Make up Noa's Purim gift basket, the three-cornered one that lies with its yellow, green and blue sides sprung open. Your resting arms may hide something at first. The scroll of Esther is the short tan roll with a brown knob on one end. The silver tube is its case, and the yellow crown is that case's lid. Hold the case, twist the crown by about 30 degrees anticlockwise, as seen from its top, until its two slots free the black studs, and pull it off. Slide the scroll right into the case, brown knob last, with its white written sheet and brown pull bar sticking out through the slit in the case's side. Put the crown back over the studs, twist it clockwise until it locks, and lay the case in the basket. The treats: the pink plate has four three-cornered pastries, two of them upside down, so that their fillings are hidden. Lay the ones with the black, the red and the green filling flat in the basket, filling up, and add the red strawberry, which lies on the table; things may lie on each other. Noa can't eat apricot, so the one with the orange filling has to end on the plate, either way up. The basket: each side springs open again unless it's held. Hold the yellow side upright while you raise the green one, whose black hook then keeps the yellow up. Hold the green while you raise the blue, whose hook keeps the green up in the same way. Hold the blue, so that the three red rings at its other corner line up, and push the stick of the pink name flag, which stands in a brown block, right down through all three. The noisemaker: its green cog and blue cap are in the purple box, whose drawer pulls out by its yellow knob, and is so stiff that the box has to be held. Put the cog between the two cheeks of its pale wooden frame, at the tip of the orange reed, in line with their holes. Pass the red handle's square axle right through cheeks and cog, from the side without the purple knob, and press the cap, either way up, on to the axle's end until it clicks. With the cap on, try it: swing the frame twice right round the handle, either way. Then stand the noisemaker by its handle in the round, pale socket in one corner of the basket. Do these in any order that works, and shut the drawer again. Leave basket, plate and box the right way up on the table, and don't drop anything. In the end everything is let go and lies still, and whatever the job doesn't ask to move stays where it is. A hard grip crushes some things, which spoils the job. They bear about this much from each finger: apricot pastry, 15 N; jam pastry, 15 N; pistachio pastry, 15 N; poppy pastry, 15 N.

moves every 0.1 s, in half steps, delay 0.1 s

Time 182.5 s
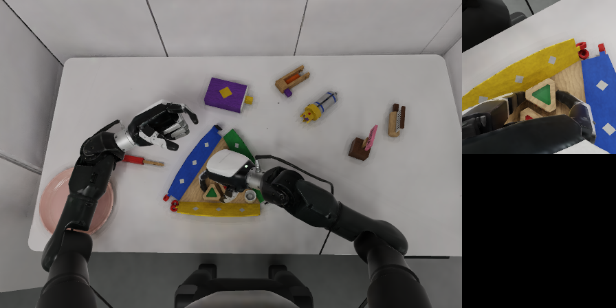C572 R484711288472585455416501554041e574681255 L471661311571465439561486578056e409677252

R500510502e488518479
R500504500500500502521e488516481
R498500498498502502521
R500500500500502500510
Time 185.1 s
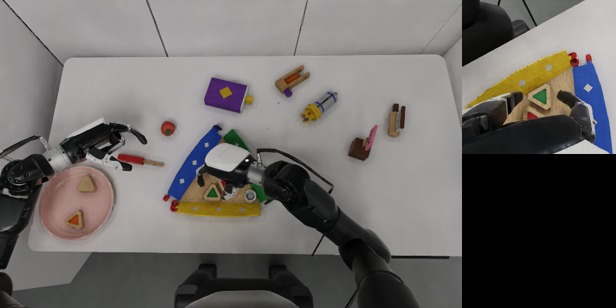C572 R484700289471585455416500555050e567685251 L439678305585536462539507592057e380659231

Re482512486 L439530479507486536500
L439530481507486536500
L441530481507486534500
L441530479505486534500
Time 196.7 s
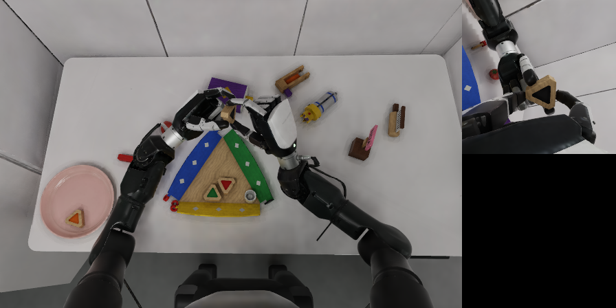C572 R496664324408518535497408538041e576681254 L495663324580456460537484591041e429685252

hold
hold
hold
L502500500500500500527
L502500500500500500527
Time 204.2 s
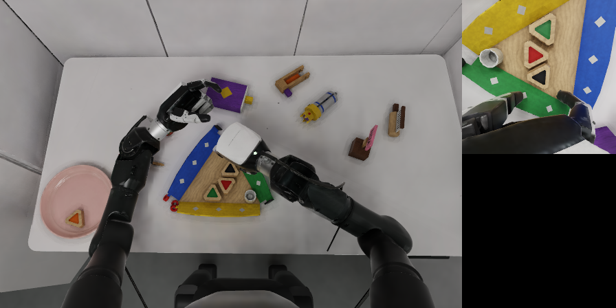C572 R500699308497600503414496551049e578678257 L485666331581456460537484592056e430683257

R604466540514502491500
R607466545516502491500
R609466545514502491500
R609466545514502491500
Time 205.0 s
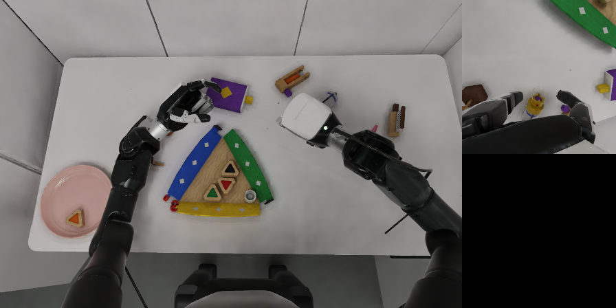C572 R539687323509597520414498550049e604662253 L485666331581456460537484592056e430683257

R607464543514504491500e566420485
R610468540515502489496e565416483
R617476537515502485500
R614488532515504485500
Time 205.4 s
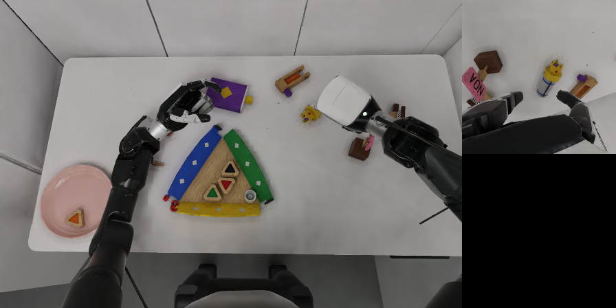C572 R558680331515594531414497551049e616649250 L485666331581456460537484592056e430683257

R611492527515504487500e538446473
R608506519517504487495e537450469
R616518514518504481495
R609528507520506482492
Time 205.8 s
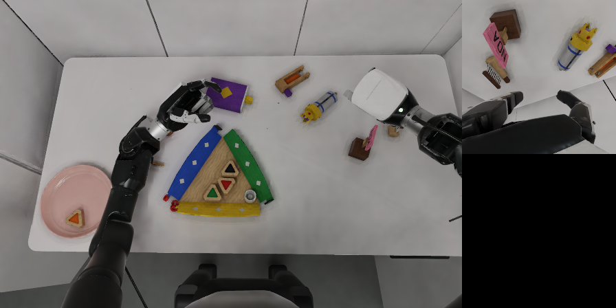C572 R578678337523587543414498550048e622641245 L485666331581456460537484592056e430683257

R607532504522508484493
R598536498519508488493e516486471
R593536497517508487495e513486478
R577544494511504486500
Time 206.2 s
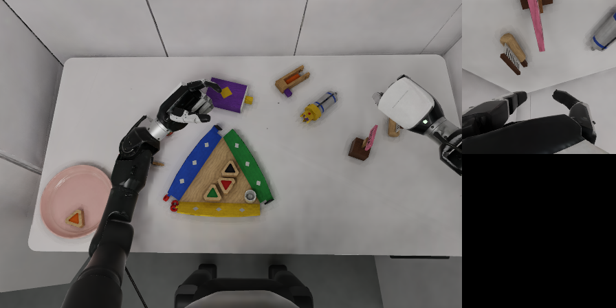C572 R597683339533576556415498553036e625640239 L485666331581456460537484592057e430683257

R557554492506504491500
R540552492504504493500
R524548495503502496500
R515534497505500497500
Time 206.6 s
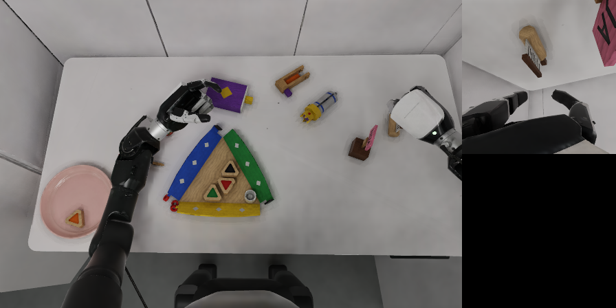C572 R608691338539571559416501555035e625642238 L485666331581456460537484592057e430683257

R513526499
R508516500
R504508499
hold
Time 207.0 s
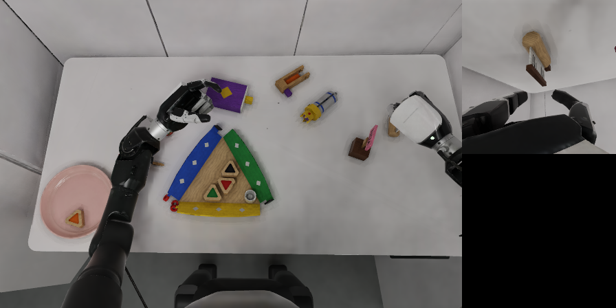C572 R610695338540569560417501555035e624645238 L485666331581456460537484592057e430683257

hold
hold
R498512500
R500522500
R500528500
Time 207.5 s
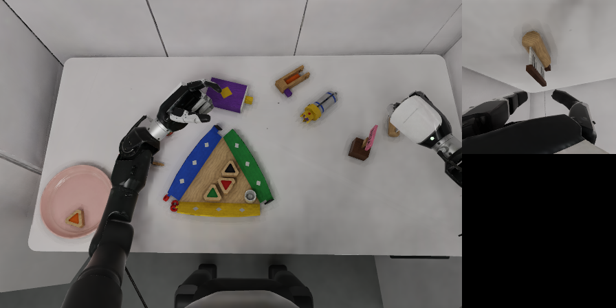C572 R610695338540569561416500555035e624645238 L485666331581456460537484592057e430683257

R500522498
R500516500500500498500
R500516500
R498518498
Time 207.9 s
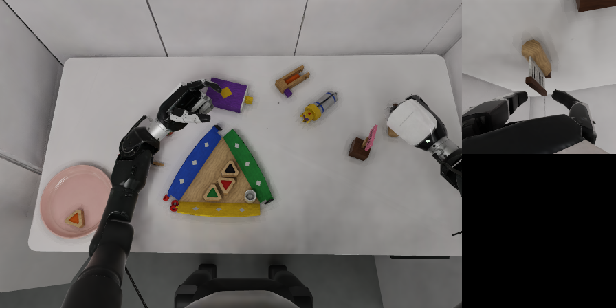C572 R610699338540569561416501555035e622648239 L485666331581456460537484592057e430683257

R498518498
R500514498502498500500
R500508500502498500469
R502504500500500500469
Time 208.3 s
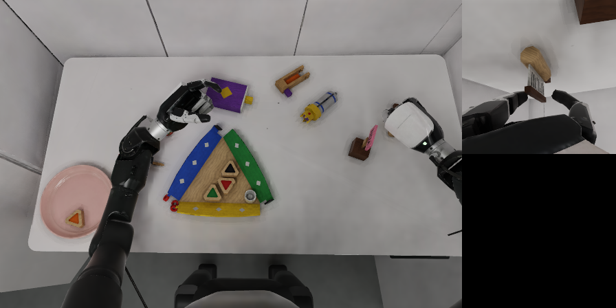C572 R609702338540568562416500554022e621649239 L485666331581456460537484592057e430683257

R500502500500500500495
hold
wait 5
R498462502
R493426505504498501496
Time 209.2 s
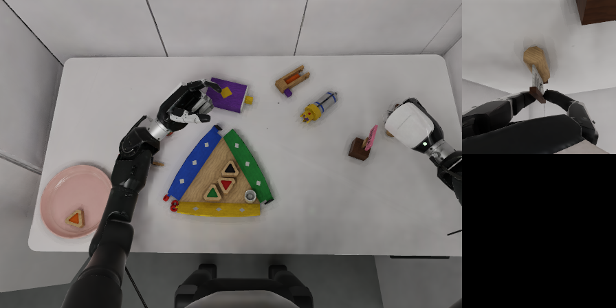C572 R609702338540568561416501554009e621649239 L485666331581456460537484592057e430683257

R473418511503492495496
R457430518501488488496
R423442525501478486496
R400444530503472484496
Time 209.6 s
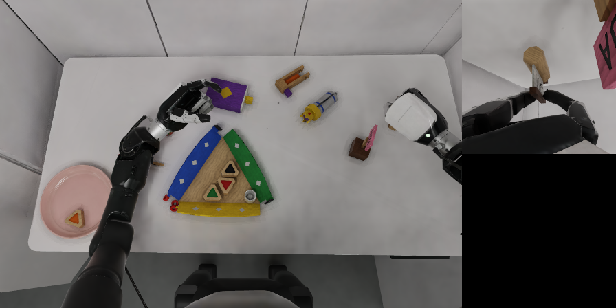C572 R604691340540566563413506549009e624642240 L485666331581456460537484592057e430683257

R395448525503472486496
R396452519502472488496
R402464500502472490496e495468534
R405474484501472494496e497468526
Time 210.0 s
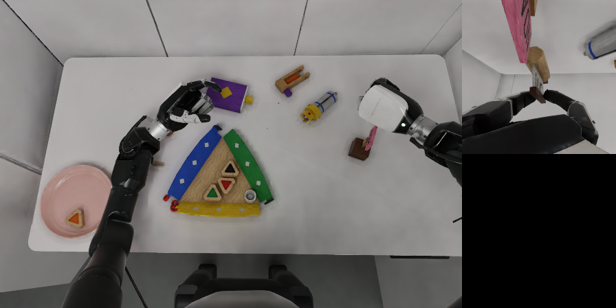C572 R585684343534563570407514532009e622639246 L485666331581456460537484592057e430683257

R412488461500474500496
R421496449501476504496
R422508434498476508496
R422518422496476509496
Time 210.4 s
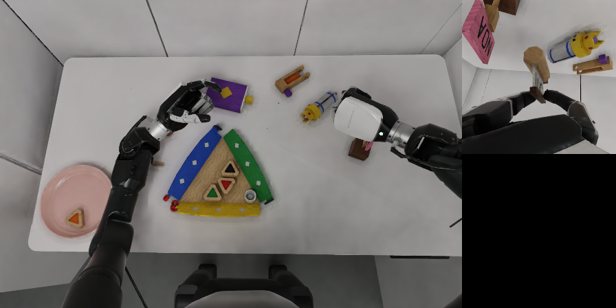C572 R567682336521562575402514515009e622636248 L485666331581456460537484592057e430683257

R421520418496474511496e504502491
R419518420496474511496e501502494
R424518423494476507496
R425514427496478509496
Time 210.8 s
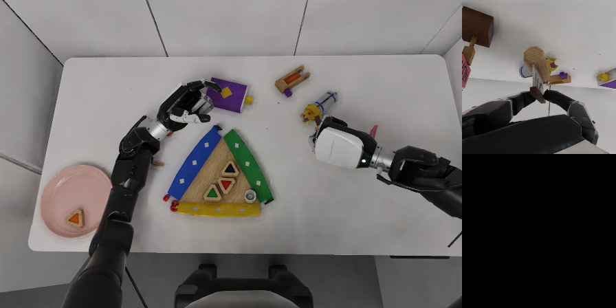C572 R552687321505566575400509498009e622638247 L485666331581456460537484592057e430683257

R430512432496480509496
R434516435494480509496
R448518448496484507496
R458522458496488507496
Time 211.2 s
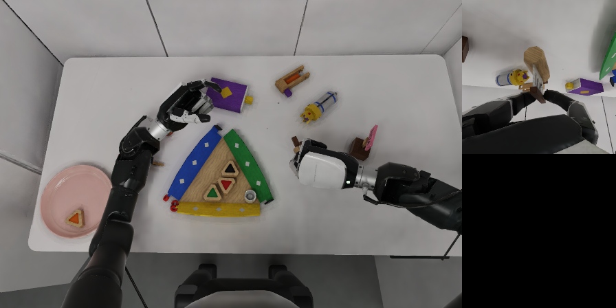C572 R540690309491567574401504485009e621642246 L485666331581456460537484592057e430683257

R473528472497492505496
R483532482497496504496
R490528490500498502496
R490522490
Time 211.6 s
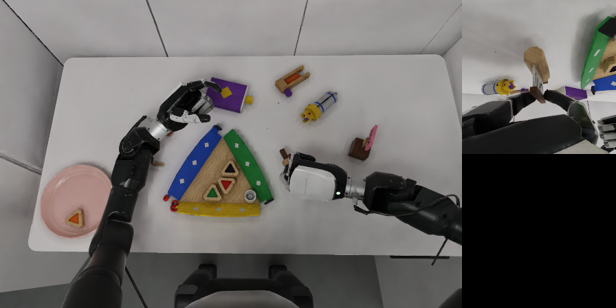C572 R534696304486568572402501480009e619647246 L485666331581456460537484592057e430683257

R493510492
hold
hold
R502496502
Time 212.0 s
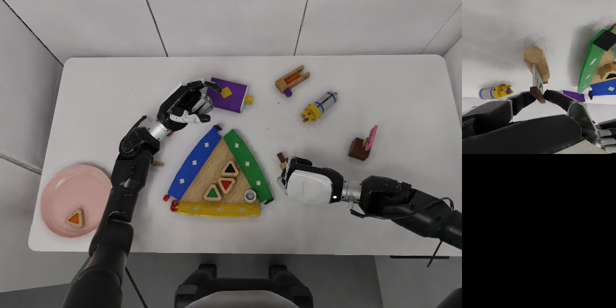C572 R533698303485568572402501479009e618649246 L485666331581456460537484592057e430683257

R500496502
hold
R502504502500488502496
R502510502497478504496
R504512509498482502496
R502514509500490500496
R499514506502494500496
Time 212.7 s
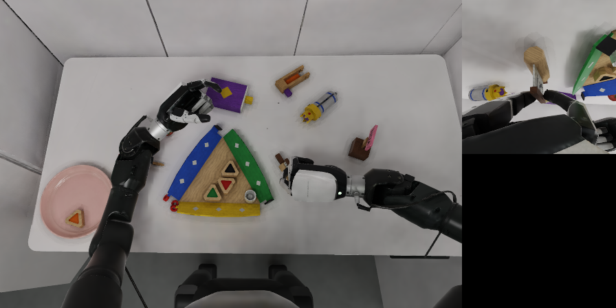C572 R534699303476568569405498469009e617648248 L485666331581456460537484592057e430683257

R497516504500494502496
R498512502
R500506502500498500529
R500500502502500500529
